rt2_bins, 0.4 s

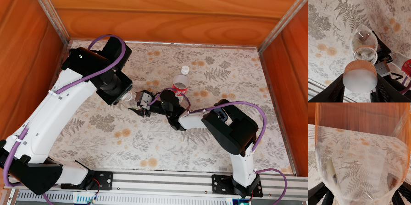R 328 143 84, 28 94 -18, 94 -23 26, 68. L 280 163 237, 23 -11 -97, 72 -65 24, 38. Camera -4 50 779, 43 0 -90, 3 -100 2

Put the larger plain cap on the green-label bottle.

0 128 128 128 128 128 128 95 133 122 114 134 127 130 178
